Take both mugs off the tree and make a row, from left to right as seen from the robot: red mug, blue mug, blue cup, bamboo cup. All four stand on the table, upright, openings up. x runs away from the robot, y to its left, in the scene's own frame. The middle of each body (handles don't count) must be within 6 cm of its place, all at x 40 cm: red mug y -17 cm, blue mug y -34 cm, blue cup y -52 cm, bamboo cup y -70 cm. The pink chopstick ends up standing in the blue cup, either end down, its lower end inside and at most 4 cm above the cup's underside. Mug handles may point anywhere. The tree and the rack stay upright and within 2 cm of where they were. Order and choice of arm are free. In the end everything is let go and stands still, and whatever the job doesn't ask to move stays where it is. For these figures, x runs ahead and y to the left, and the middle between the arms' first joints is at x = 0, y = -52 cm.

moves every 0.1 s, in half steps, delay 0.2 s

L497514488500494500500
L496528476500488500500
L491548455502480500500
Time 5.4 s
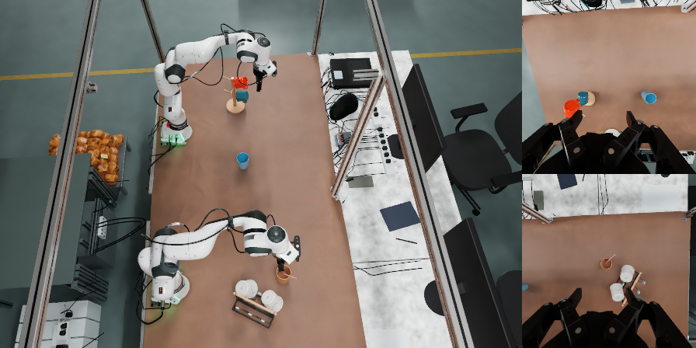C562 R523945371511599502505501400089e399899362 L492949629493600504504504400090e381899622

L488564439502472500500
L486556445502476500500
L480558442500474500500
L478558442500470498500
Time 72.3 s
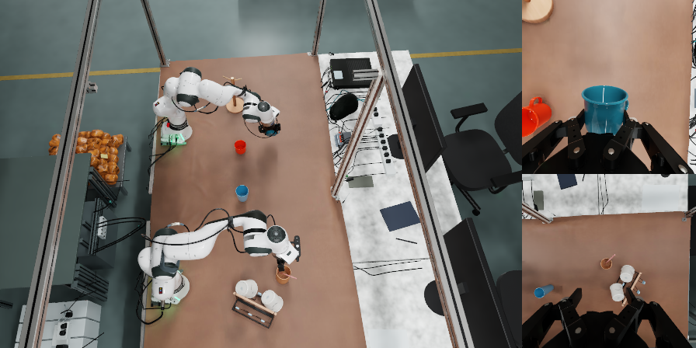C562 R523945371511599502505502400089e399899362 L513999600518596519598481500073e398911593

L449512430537548485490
L451514430537548483490
L451518432539546483490e439510433
L453522432543546481490
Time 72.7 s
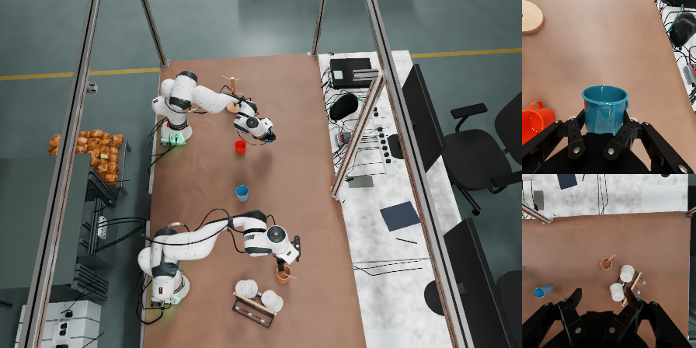C562 R523945371511599502505502400089e399899362 L506999588529591531595477478073e391911586

L451524432545544481490
L451524430545542481490
L451522432548540479490
L453520434550538477490
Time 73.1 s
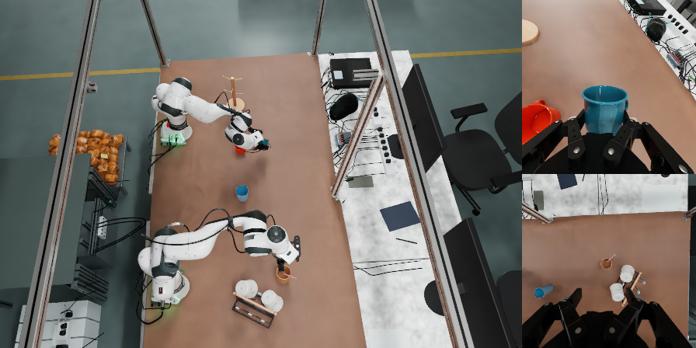C562 R523945371511599502505502400089e399899362 L498999577541581542588477458073e381915575

L469510458539530483490
L467508462539526483490
L463504461543524481490
L472496468537522485490
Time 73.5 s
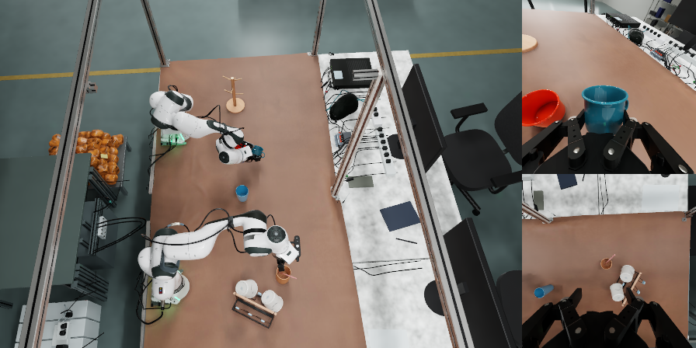C562 R523945371511599502505502400089e399899362 L490999567553569550580479444073e370924561

L465496455539520483490
L460500447543520481490
L467500454537518483490
L462502449539516481490
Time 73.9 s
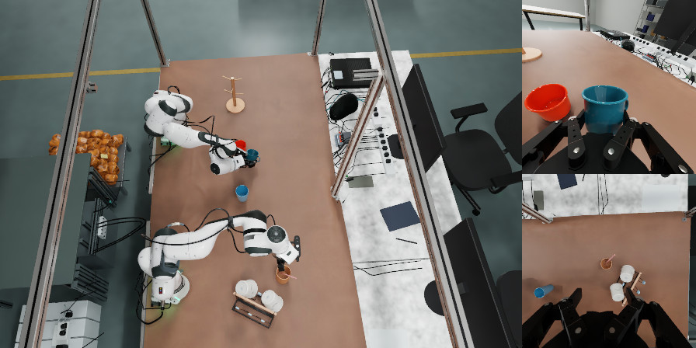C562 R523945371511599502505502400089e399899362 L482999561559556557576484437073e360932554

L458504449542512479490
L471498460535510484490
L473502458531508484490
L473504462529506486490
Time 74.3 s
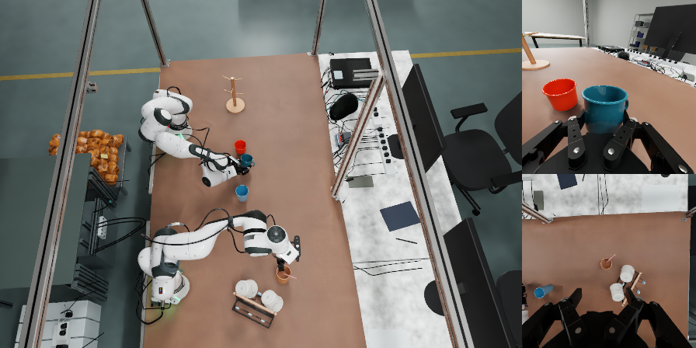C562 R523945371511599502505502400089e399899362 L474999554565541564573490433073e352941549

L482500475523506490490
L487510479519506491490
L493514483515506493490
L497510490510504497490
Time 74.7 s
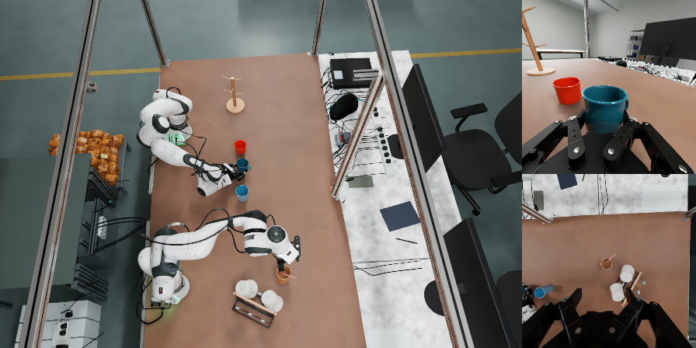C562 R523945371511599502505502400089e399899362 L470999550567531567572492431073e349949546

L501512492508504497490
L502512494506504498490
L504512496506504500490
L506510498506504500490
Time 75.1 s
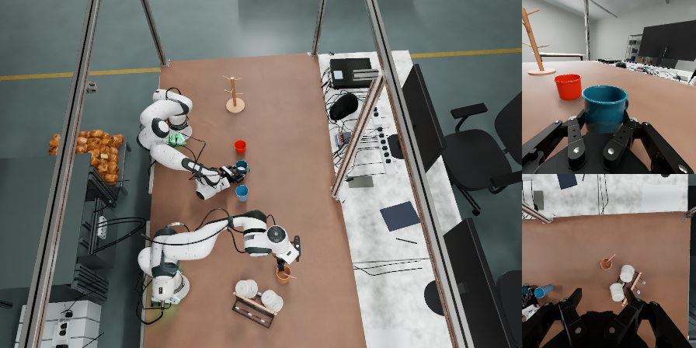C562 R523945371511599502505502400089e399899362 L468999549568528568572493431073e348954544

L506510498506504500490
L506508498506504500490
L506510498504504500490
L506508496504504500490
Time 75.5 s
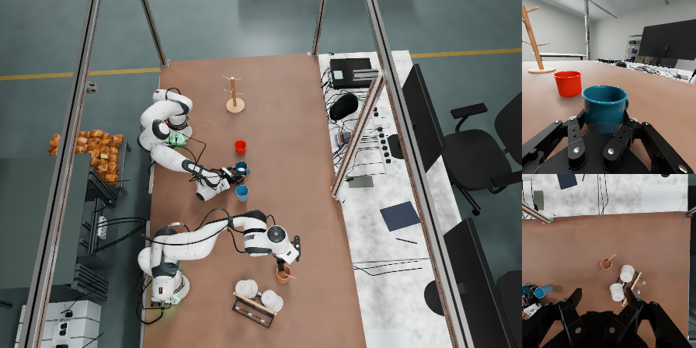C562 R523945371511599502505502400089e399899362 L468999549568528568572493431073e348957544

L506504496504504502490
L506504496504504502490
L504504496504506502490
L504504498504506502490
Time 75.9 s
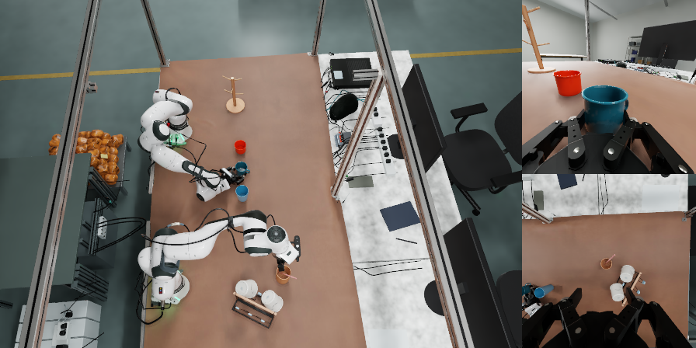C562 R523945371511599502505502400089e399899362 L469999549568526569572493431073e348958543

L504504498504506502490
L504504498504506502490
L504504498504506502490
L504504498504506502490
L504504498504506502490
L504504498504506502490
L504504498502506504490
L504504498502504504490
L504504498502504504490
L504504498502504504490
L504504498502504504490
R504516502500502502500 L504504498502504504517
R506532506502504502500 L504504498502504502517
R511562511502510506500 L497498490500504502517
R515588515504514506500 L489490483500504502514
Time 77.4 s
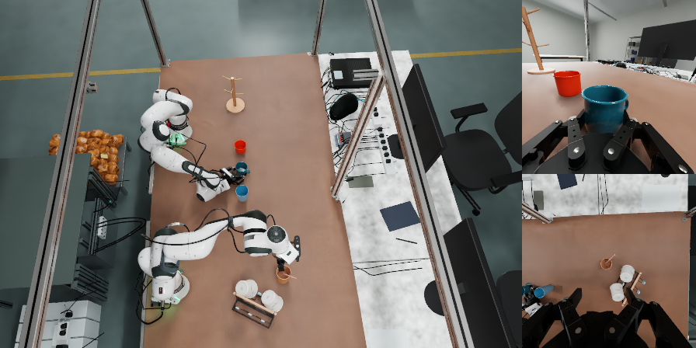C562 R523946371510599502505501400089e400899362 L469999549568526568572494431075e348958543

R517576517504512504500 L485484487
R519584519504512504500 L479474482
R516584523504514504500 L473468478
R514588525504516504500 L470462478
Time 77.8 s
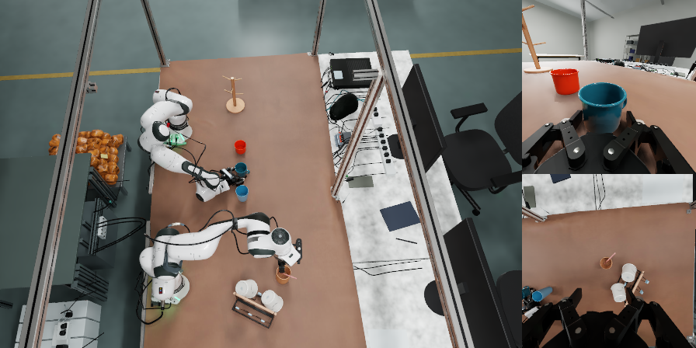C562 R525958372506600502499502400089e403900363 L468999547570527566570494429089e347959543

R514596527504518504460 L462456475
R514600527504518504460 L456450475
R514602527504520504460 L452446473500494502500
R514602527504520502462 L446446476498494506500
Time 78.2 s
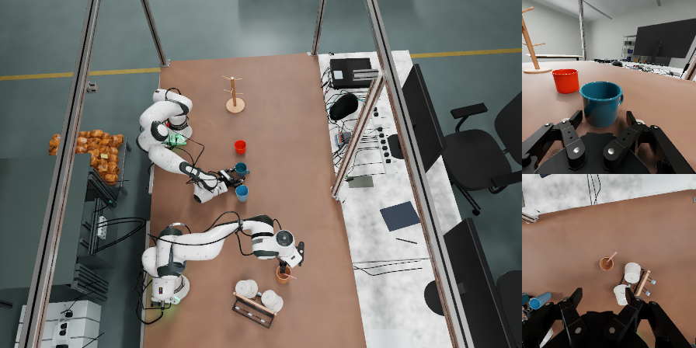C562 R527969374504600501493502400071e405901363 L466999543571526565569494427089e345958544

R514602527504520502478 L439446480497494512500
R514602527504520502487 L435446483495494514500
R512602529504520502500 L428444491492494522500
R512602529502520502500 L422444500490494527500
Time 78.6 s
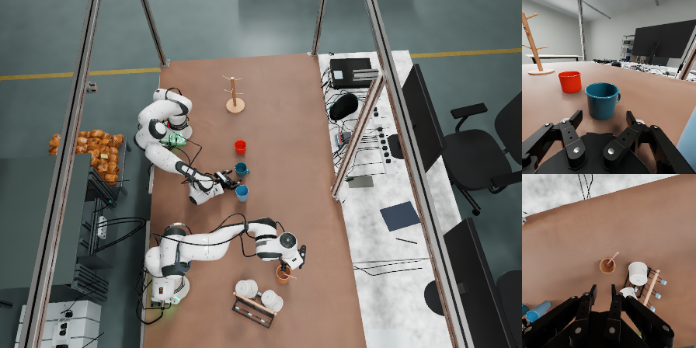C562 R529984376501600501484501401033e410902364 L460999537571529564568496427089e343953546

R512600529502520502500 L419444510488494531500
R512600527502520502500 L420438518487494535500
R512602525502520500500 L422436523485494539500
R512592523502518500500 L430440525485496539500
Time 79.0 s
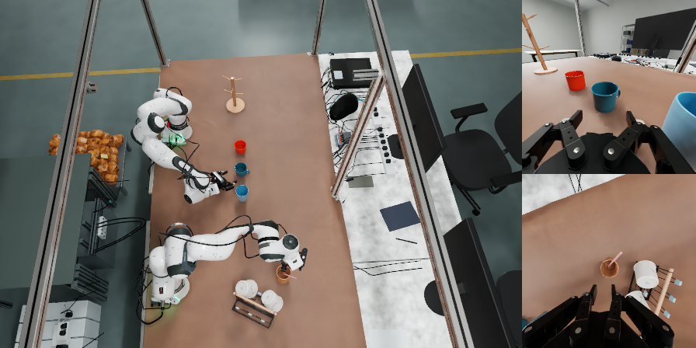C562 R531998378499600501475501403033e415905365 L452999534568539562568500426089e342942551

R510592523500516500500 L438434530481496545500
R512594525500518500500 L445430534476496548500
R509568521500514498500 L456444533481496539500
R509564519500512498500 L467440538477496542500
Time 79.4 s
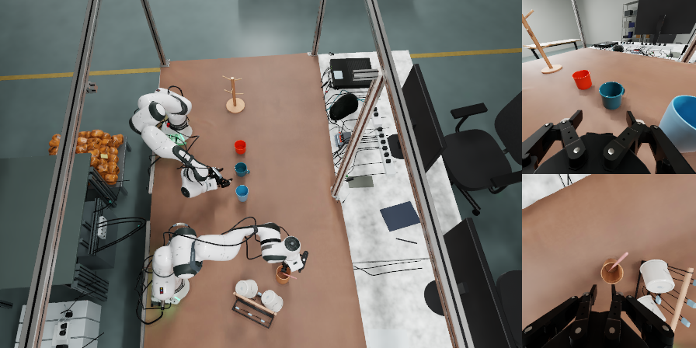C562 R533999381499600501467500406033e420908366 L447999534558556559567507426089e346926561

R507560517500512498500 L477434542475496546500
R507554515500510498500 L495426548473496546500
R505550512500510498500 L506420553471496548500
R503538510500508498500 L503434548473496542500
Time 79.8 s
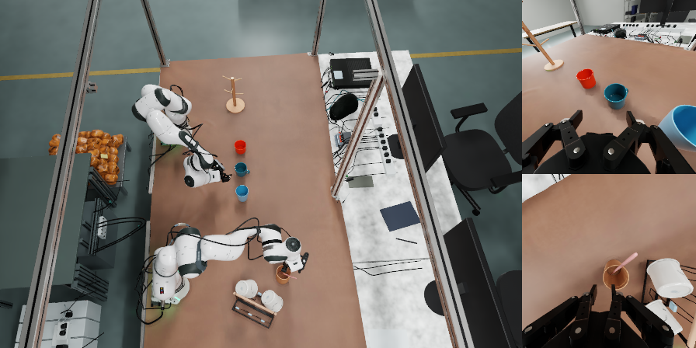C562 R534999382499600500463500407033e424910367 L447999537548569555567511427089e354914573

R501526508500506498500 L506438553473496538500
R499514508 L512440555473496534500
R499508508 L518438557476498530500
R500506506 L520436562472498530500
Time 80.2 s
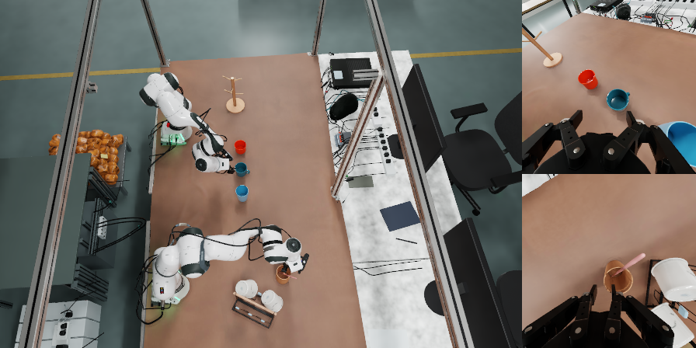C562 R534999383498600500461500408033e426911367 L453999543534582545567513427089e365904590

R500506506 L519436566470498528500
R500506506 L512444561470498526500
R500506506 L500452558470498524500e571502690
R500506506 L492460554470498522500e554510674
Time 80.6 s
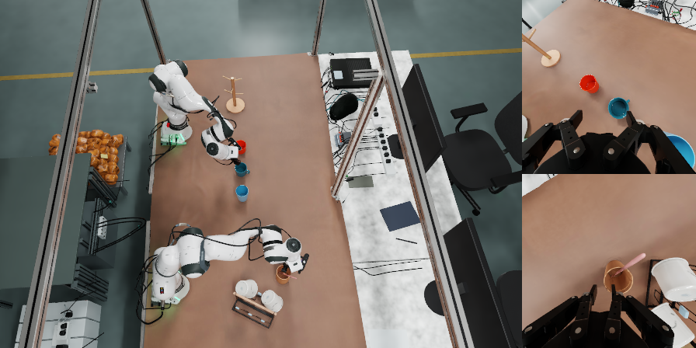C562 R534999383498600500461500408033e426911368 L460999552523591534567510427089e376899611

R498508506 L489464547475498516500
R498506504 L485470535483500511500
R498504500 L482474531485502507500
R498502498 L478476529488502505500
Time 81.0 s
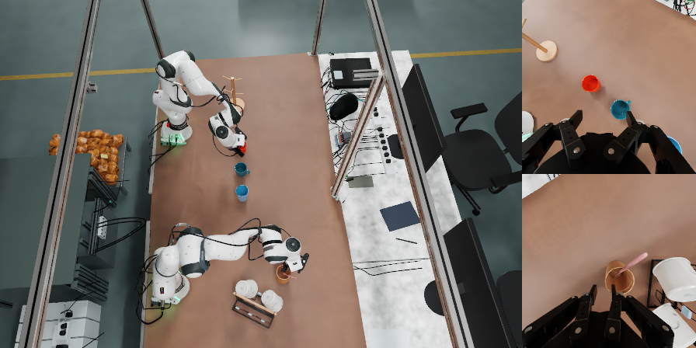C562 R534999384499600500460500408033e426911368 L462999557516596524569507428089e382900627

L478478529490502503500
L480478531490500503500
L482482527492500503500
L480482527492500501500
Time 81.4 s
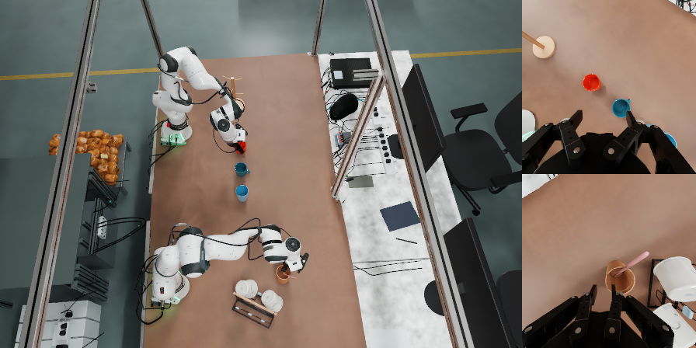C562 R534999384499600500460500408033e426911368 L461999559514597519568504427089e383901635

L480482527492500501500
L478482529492500501500
L478484527492500501500
L480484523
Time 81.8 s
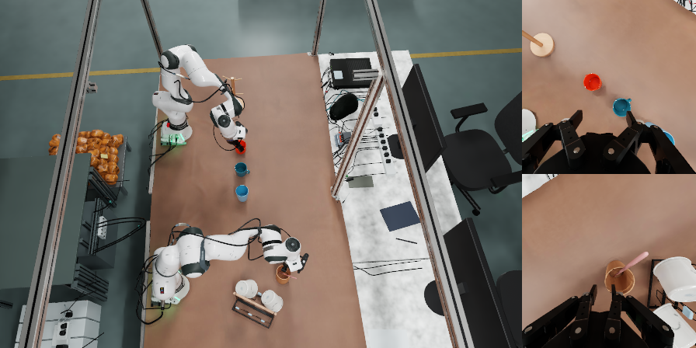C562 R534999384499600500460500408033e426911368 L460999561513598515568502427089e383902641

L483486519
L485488515
L487488515
L487488515
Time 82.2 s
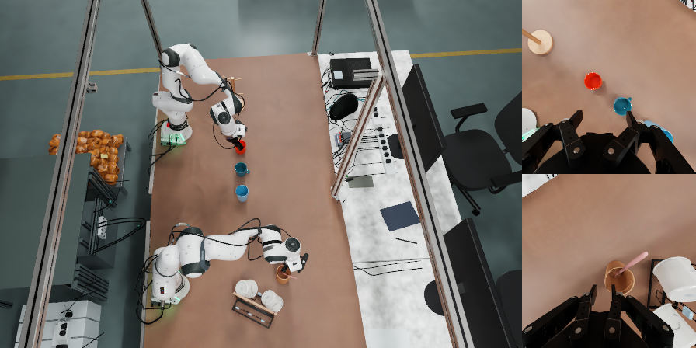C562 R534999384499600500460500408033e426911368 L460999562512598513568501427089e383903644

L487488515
L487488515
L489488517
L489490517
L489490513
L489490511
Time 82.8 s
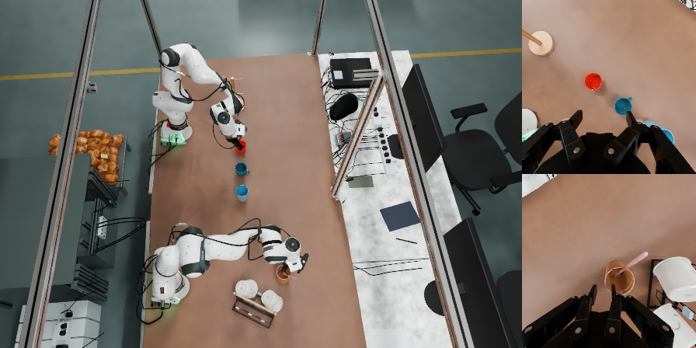C562 R534999384499600500460500408033e426911368 L459999563513598514568501426089e383903645

L489490509
L491490509
L491492509
L491492509
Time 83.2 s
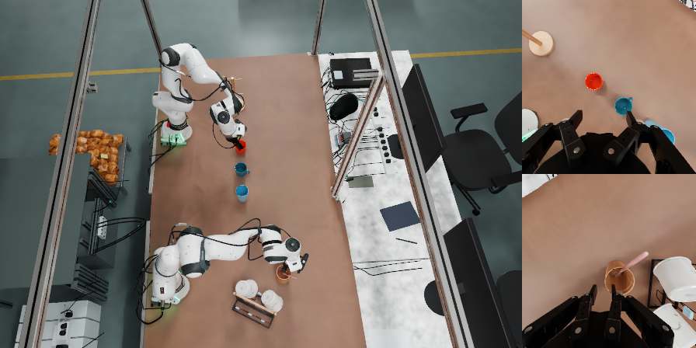C562 R534999384499600500460500409033e426911368 L459999563513598513568501426089e383904646

L491492509
L491492509
L491492509
L491492507
L494494506
L496496502
hold
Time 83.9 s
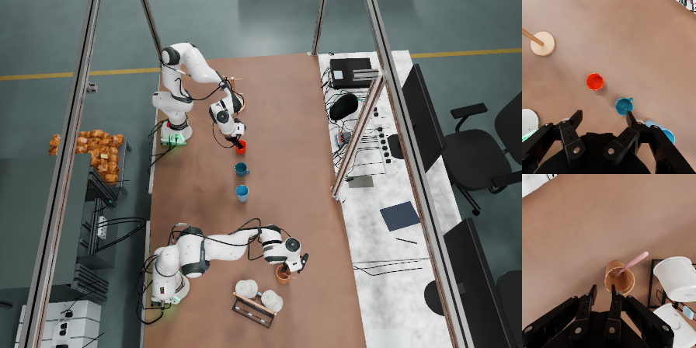C562 R534999384499600500460500409033e426911368 L458999564513598513568501427089e383904648

hold
hold
hold
hold
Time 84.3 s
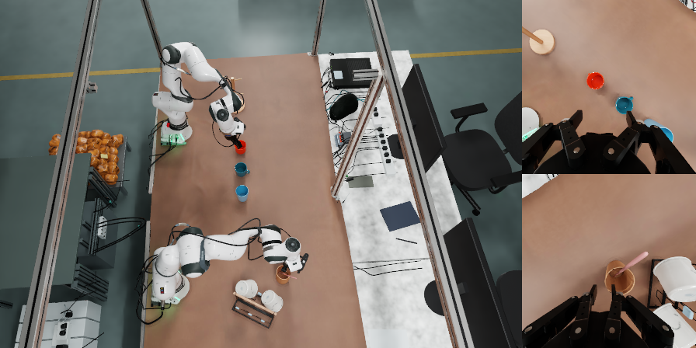C562 R534999384499600500460500409033e426911368 L458999564513599512568500427089e383905650

L504502500
L504502500
L504502500
L504502500
R500516500 L504502500
R502534498 L504502500
R504554498 L504502500
R506570498 L504502500
R510576499 L504502500
R514578499
